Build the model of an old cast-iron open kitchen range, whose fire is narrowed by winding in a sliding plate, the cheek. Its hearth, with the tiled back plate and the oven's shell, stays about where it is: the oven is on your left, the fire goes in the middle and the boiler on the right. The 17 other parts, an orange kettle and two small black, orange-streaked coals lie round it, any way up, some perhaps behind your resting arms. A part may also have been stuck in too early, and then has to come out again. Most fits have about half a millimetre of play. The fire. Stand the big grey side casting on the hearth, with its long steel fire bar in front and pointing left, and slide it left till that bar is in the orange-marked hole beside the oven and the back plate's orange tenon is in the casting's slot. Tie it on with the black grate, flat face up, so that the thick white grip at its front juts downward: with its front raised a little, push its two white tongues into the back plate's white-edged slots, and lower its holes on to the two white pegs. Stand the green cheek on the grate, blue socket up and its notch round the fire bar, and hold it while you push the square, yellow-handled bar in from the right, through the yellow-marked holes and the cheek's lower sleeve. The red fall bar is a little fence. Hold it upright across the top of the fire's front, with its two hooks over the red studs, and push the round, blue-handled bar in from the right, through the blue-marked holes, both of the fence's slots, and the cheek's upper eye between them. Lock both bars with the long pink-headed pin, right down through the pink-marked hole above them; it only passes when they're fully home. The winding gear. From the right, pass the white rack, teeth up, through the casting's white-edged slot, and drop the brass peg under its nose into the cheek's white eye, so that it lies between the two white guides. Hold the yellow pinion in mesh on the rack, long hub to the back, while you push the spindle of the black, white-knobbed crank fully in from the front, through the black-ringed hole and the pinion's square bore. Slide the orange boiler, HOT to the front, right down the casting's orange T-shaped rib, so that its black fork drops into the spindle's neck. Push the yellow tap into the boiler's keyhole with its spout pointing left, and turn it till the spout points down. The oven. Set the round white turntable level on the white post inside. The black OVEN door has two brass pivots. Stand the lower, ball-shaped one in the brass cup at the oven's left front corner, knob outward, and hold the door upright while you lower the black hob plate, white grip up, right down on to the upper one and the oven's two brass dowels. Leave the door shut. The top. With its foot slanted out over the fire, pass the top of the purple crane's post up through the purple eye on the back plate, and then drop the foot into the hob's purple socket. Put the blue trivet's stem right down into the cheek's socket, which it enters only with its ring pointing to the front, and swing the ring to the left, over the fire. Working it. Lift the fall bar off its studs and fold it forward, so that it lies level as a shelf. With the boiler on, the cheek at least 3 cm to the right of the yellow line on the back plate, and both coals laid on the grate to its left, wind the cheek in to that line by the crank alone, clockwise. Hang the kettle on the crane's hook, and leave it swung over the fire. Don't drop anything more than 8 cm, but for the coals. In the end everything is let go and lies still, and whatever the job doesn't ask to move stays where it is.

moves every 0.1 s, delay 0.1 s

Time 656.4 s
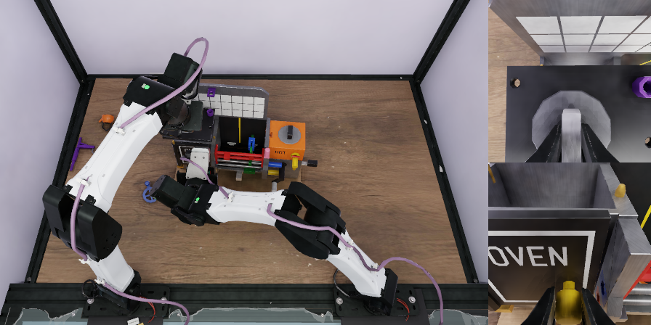C559 R473720379507536593600499492016 L466684386506588548600498492013

R501492503
R501494502
R501495502
R501495502
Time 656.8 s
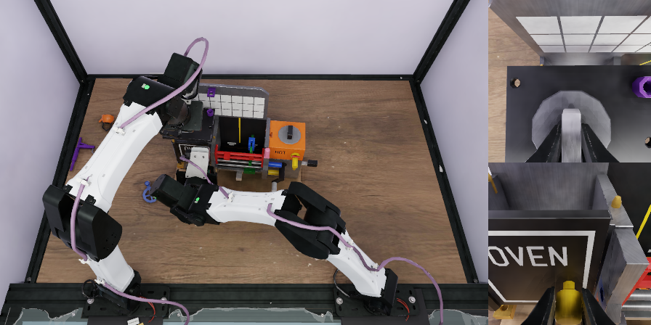C559 R473718379508534594600500492016 L466684386506588548600498492013

R501495501
R501495501
R501495501
R501495501
R501495501
R501495501
R501495501
R501496501
R501496501
R500496501
R500499501
R500501501
R500504502
R500506502
R501509502500501500490
R501512502
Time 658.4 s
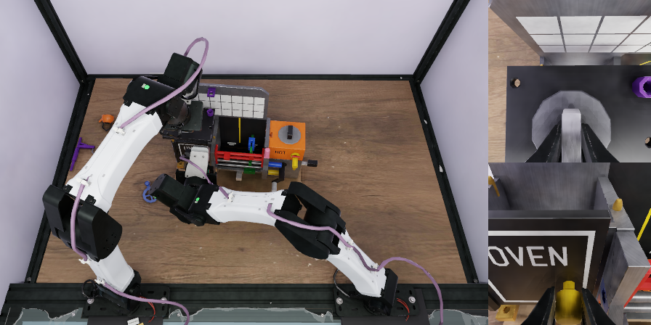C559 R473718380507534594600501492016 L466684386506588548600498492013

R502512502
R501512502
R501510501
R501508502
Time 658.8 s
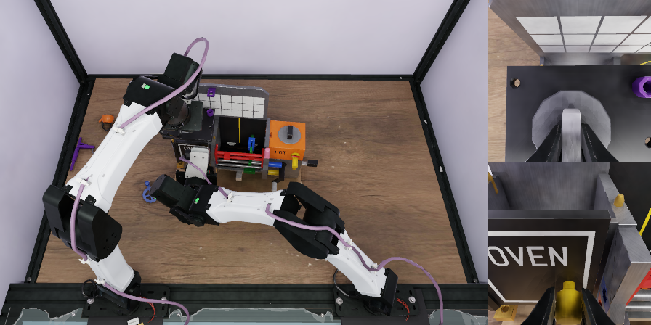C559 R473719380508534594600500492016 L466684386506588548600498492013

R501508501
R501508501
R501508501
R501508501
R501508502
R501508501
R501505501
R501503501
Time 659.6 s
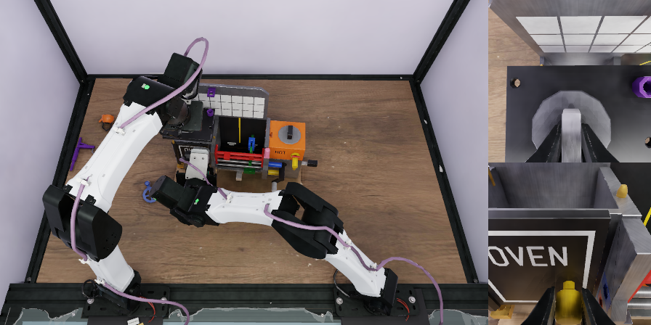C559 R473720380508534594600499491016 L466684386506588548600498492013

R501502501
R501502501
R501502501
R501502501
R501502501
R501502501
R501502501
R501502501
R501501501
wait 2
R501502501
R501504501
R501506501
R501507501
R501505500
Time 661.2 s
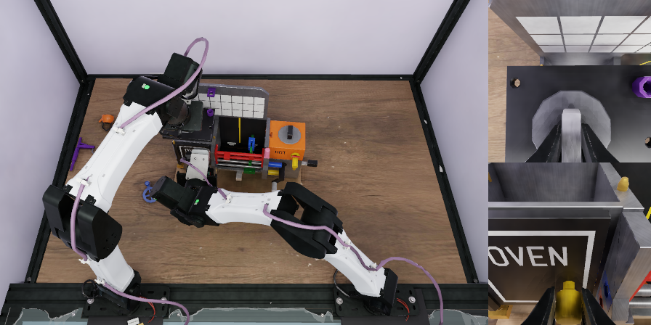C559 R473722380508534594600500491016 L466684386506588548600498492013

R500503500
hold
hold
hold
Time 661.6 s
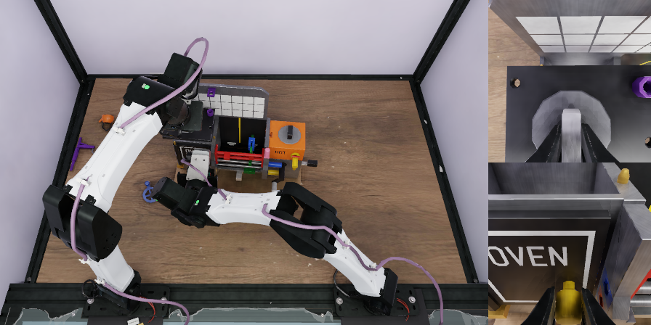C559 R473723380509534594600500491016 L466684386506588548600498492013

R500500500 L500507504
L499515508499500502490
L499521512499501501490
L499527512498501501490
L498528511497502501490
L498521507498502500490
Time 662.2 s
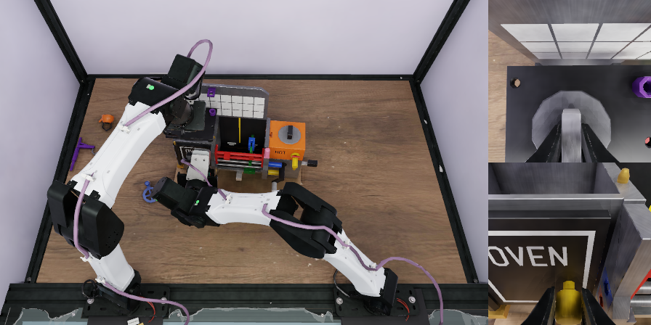C559 R473723380509534594600500491016 L467688389506587548600498492013

L498517506
L497516504
L497516503
L496516503
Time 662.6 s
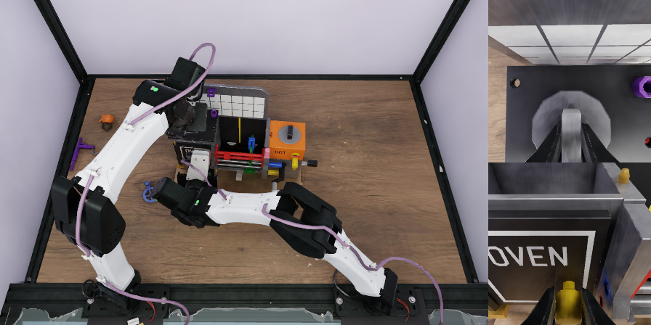C559 R473723380509534594600500491016 L468691391507587548600497491013

L496515502
L496515501
L497512500499501500490
L497509499
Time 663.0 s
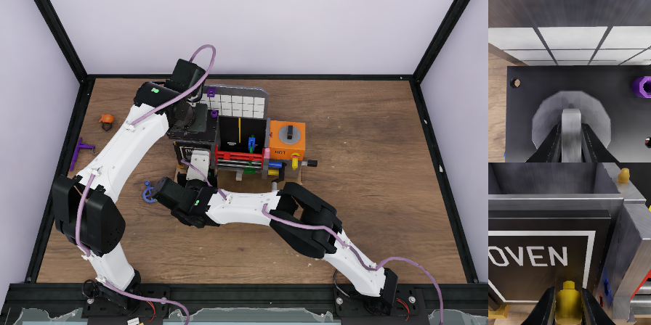C559 R473723380509534594600500491016 L468693392507587549600497491013

L497507498
L497505498
L497505498
L497505498
L497505498
L497505498
L497505498
L497505498
L497505498
L497504498
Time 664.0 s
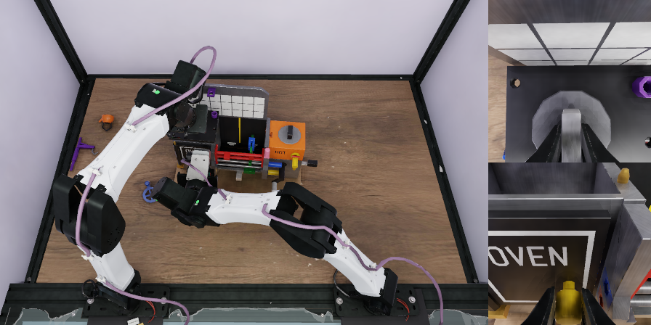C559 R473723380509534594600500491016 L468694392507587549600497491013

L498502498
hold
L500498499
L500497499
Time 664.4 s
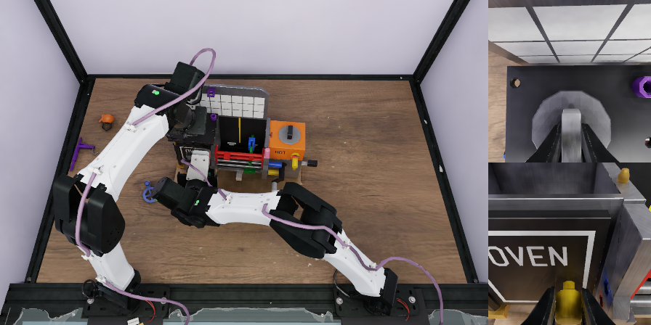C559 R473723380509534594600500491016 L467696392507588547600498490013

L500497499
L500497499
L500497499
L500497499
L500497499
L500497499
L500497499
L500497499
L500497499
L500497499
L500497499
L500500500
L500503501
L500507502
L500509503
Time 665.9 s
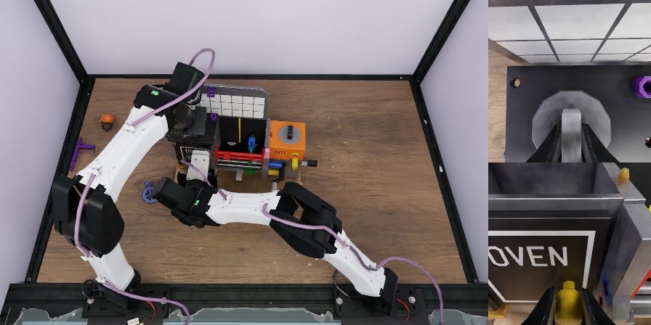C559 R473723380509534594600500491016 L467696391507588548599497490013

L500509504500499499490
L500509505
L500506505
L500504504
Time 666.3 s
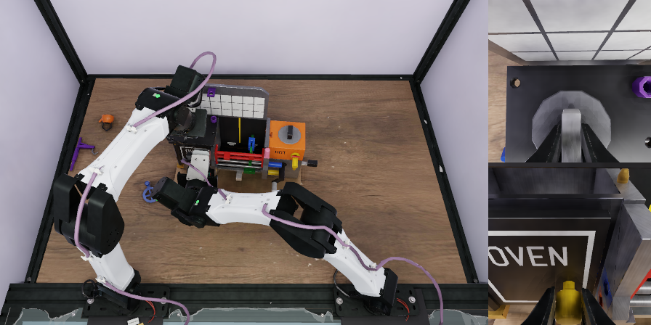C559 R473723380509534594600500491016 L467698392507588547599497490013

L500502503
L500503503
L500503502
L500503502
L500503502
L500503502
L500503502
L500503502
L500503502
L500503502
L500503502
L500503501
L500503501
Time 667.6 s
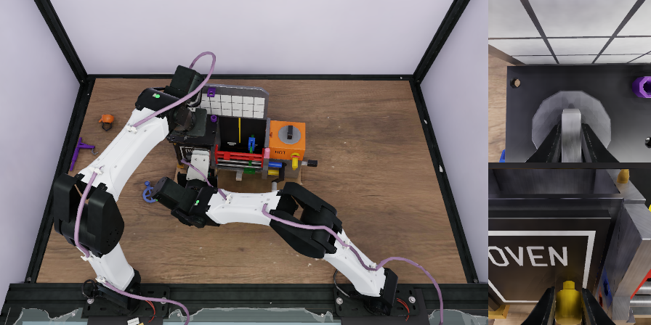C559 R473723380509534594600500491016 L467698392508587548599497490013

L500503501
L500503501
L500503501
L500503501
L500503500
L500503500
L500503500
L500503500
L500503500
L500503500
L501503500
L501503500
L500503500
L500502500
L500502500
L500502500
L500502500
L500502500
L500502500
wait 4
L501502502
L502503505502499499490
L502504504
L502505504
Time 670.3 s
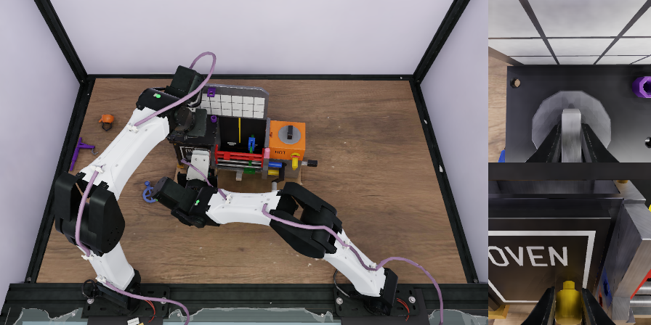C559 R473723380509534594600500491016 L467700393507588548600496491013

L503503504
L503502504
L500500500500500500490
hold
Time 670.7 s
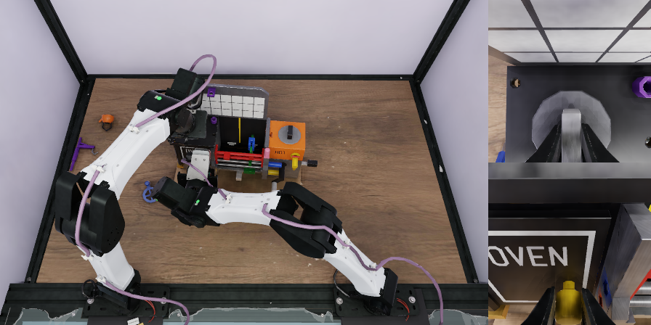C559 R473723380509534594600500491016 L467701393507588548600496492013

hold
hold
hold
L500500500
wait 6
L500502502
L500504505501500501490
L503505504500501500490
L506505503
L507505501
L507506499499501499490
L505506498
L503507496
L500507496499500500490
L497507496
L494506497499499501490
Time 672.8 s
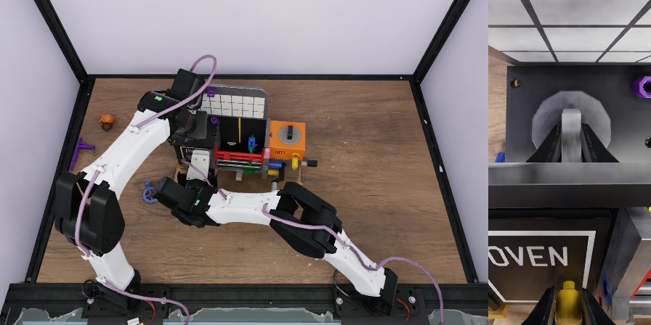C559 R473723380509534594600500491016 L467701393508588548600496492013

L493505498499499502490
L493504499
L492504501500499502490
L493503503
L495503504501500502490
L497503502
L499504500500500501490
L500504500
L500504500
L500504500
L500504500
L500504500
L500504500
L499504500
L499504500
L499504500
L499509498498500501490
L499514496495501502490
L499514496495500502490
L499518495494501502490
L499521494492501502490
L499524493491501502490
L499526492490501503490
L498529491489501503490
L498532490487501503490
L498533489487501503490
L498533489487501503490
L498533489487501503490
L498533489487501503490
L498533489487501503490
L498533489487501503490
L498533489487501503490
L498533489487501503490
L498533489487501503490
L498531489487501503490
L498530490488501503490
L497528491489501506490
L497527491489500508490
L498527492491500506490
L497528492493500504490
L496528492493500502490
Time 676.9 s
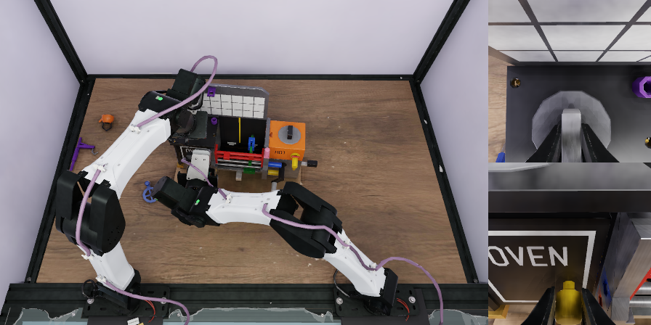C559 R473723380509534594600500491016 L467702393507588548600497491013

L497528492493500499490
L497527492490500498490
L499527491487501498490
L499526491485501500490
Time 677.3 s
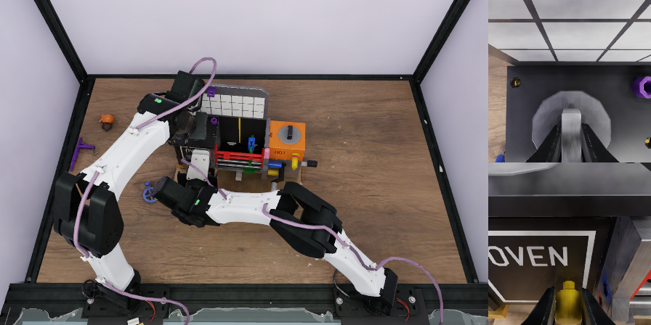C559 R473723380508534594600500491016 L467702393508587549599496491013

L499524490483500502490
L498524490485500505490
R503500500 L498524488486500507490
R503501499 L498525487489500505490
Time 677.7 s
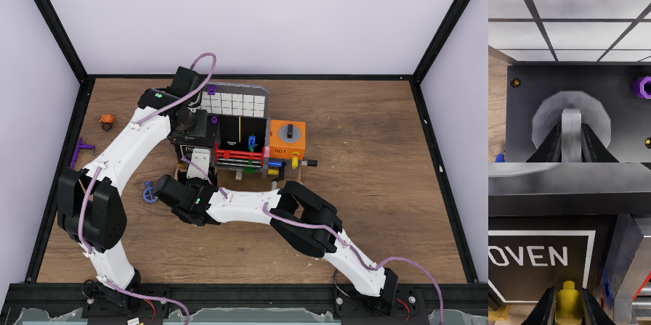C559 R473722381508534594600501491016 L467702394508588546599495491013

R502501498 L497526487491500503490
R502502498 L496526487491500503490
R502502498 L496526488491500503490
R503501499 L497526488491500503490
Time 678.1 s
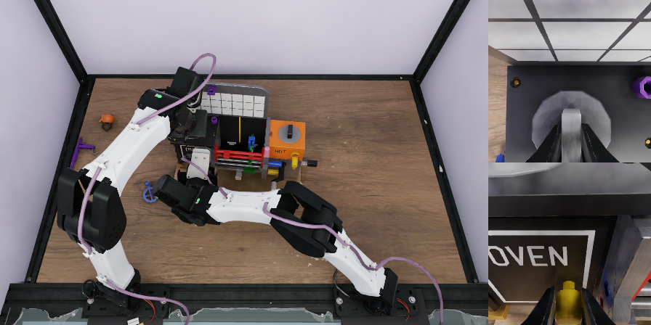C559 R473722381508534594600501491016 L467702394508588546599495491013

R502501499 L497526488490499503490
R502501499 L497526488490499503490
R503501499 L496526489490499503490
R502501499 L496526489490499503490
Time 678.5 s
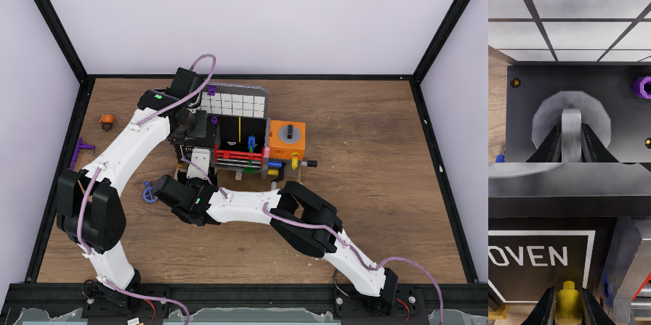C559 R473722381508534594600501491016 L467702394508588547599495491013

R502501499 L496526488490499503490
R503501499 L497526488490500503490
R503501499 L497526488490500503490
R503501499 L497526488490499503490
R502501499 L497526488490500503490
R502501499 L497526488490500503490
R502501499 L497526488490499503490
R502501499 L497526488490500503490
R503501499 L497526488490499503490
R502501499 L496526489490499503490
R502501499 L497526489489500504490
R502501499 L498527489489500504490
R502501499 L498528490488500506490
R502501499 L497529490488500509490
R502501499 L497530491490500507490
R502501499 L497530491492500505490
R502501499 L498530490492500502490
R502501499 L498530491492500500490
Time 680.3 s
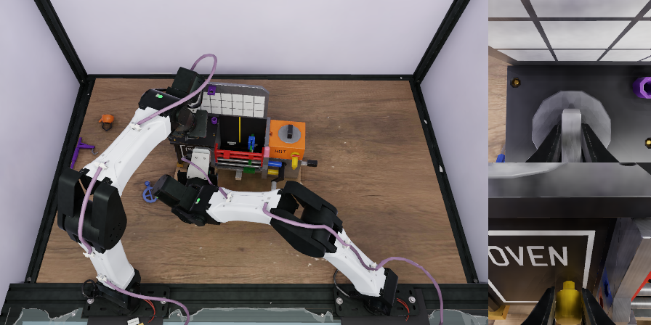C559 R473722381508534594600501491016 L467702394508588547599496491013

R502501499 L499529491489500499490
R502501500 L500528491486501498490
R502501500 L501527490484501500490
R502501500 L501527490482501502490
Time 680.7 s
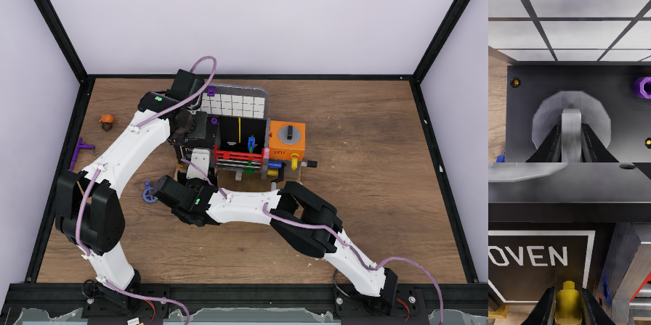C559 R473722381508534594600501491016 L467702393508588547599496490013

R502501500 L500527489483500504490
R502501499 L499528488484501506490
R502502498 L499529486488501505490
R502503498 L498530487490501503490
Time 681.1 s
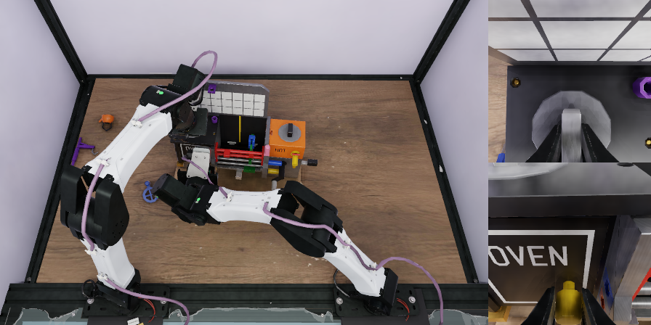C559 R473722382508534594600502491016 L467702394507589545600496491013

R502503497 L497530487490501503490
R502503497 L497530487490501503490
R502503498 L498530487489501503490
R502502498 L498530488489500503490
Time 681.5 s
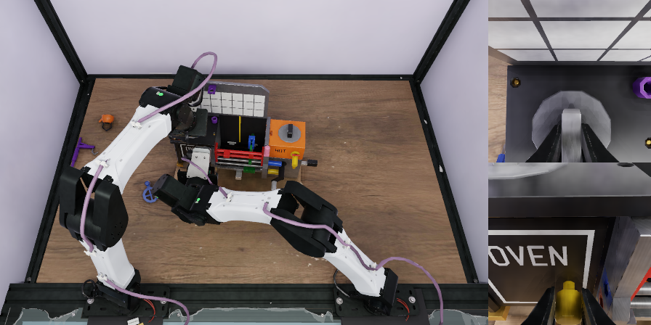C559 R473722381508534594600501491016 L467702394508589545600496491013

R502502498 L498530488489500503490
R502502498 L498530488489500503490
R502502498 L498530488489500503490
R502502498 L498530488489500503490
R499501498500500500490 L501512489494503502490
R496500498500498500490 L504494490500505501490
R496500498 L504494491500505501490
R497501498 L504494492500504500490
R497500498500499500540 L504494492500504500490
R497501498500499500540 L504494492500504500490
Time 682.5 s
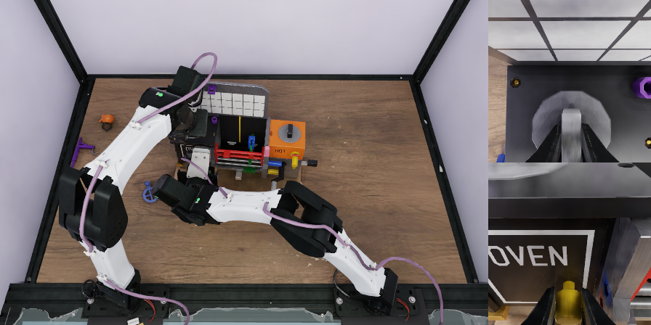C559 R473722381508534594600501491019 L467702394508589546599496491013

R497500498500499500540 L504494492500504500490
R503501501500500498510 L504494492500504500490
R504500504501501499505 L504494492500504500490
R506500505 L504494492500504500490
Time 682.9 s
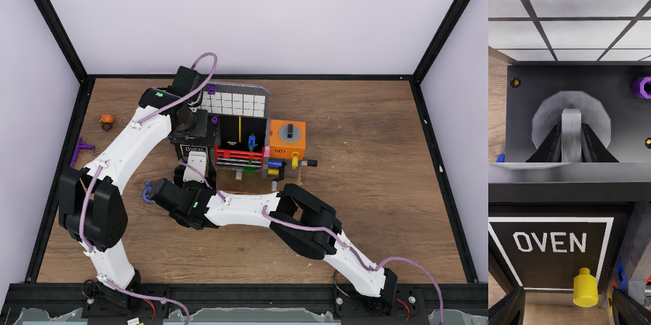C559 R470722379504535594600503494061 L467702394508589546599496491013

R507500505 L504494493500504500490
R507500505 L504494493500504500490
R507495499501502498500 L504494493500504500490
R507490493502503499500 L504494493500504500490
R506484476502503498500 L504494493500504500490
R505477462502503499500 L504494493500504501490
R517474453498501498500 L504494493500504500490
